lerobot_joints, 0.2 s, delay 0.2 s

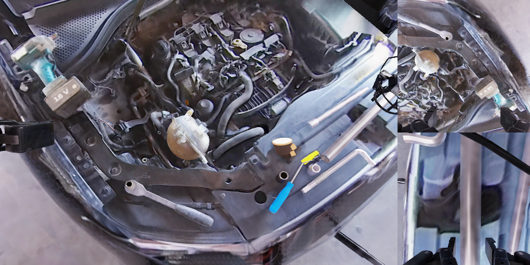R joints 65 -57 92 -125 -90 23, 646 -459 41, 0 0 -100, 75 66 0, 46. L joints 72 -127 111 -103 -81 -15, 374 360 438, 50 1 -86, 0 100 1, 87. Camera 218 113 793, 39 -1 -92, 1 -100 1
{"right_j1.pos": 64.6, "right_j2.pos": -57.0, "right_j3.pos": 92.0, "right_j4.pos": -124.9, "right_j5.pos": -90.2, "right_j6.pos": 23.3, "right_grip.pos": 52, "left_j1.pos": 71.7, "left_j2.pos": -126.9, "left_j3.pos": 111.3, "left_j4.pos": -103.1, "left_j5.pos": -80.8, "left_j6.pos": -15.5, "left_grip.pos": 100}

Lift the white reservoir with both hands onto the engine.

{"right_j1.pos": 64.5, "right_j2.pos": -59.7, "right_j3.pos": 89.9, "right_j4.pos": -120.3, "right_j5.pos": -90.2, "right_j6.pos": 23.2, "right_grip.pos": 52, "left_j1.pos": 71.7, "left_j2.pos": -126.9, "left_j3.pos": 111.3, "left_j4.pos": -103.1, "left_j5.pos": -80.8, "left_j6.pos": -15.5, "left_grip.pos": 100}
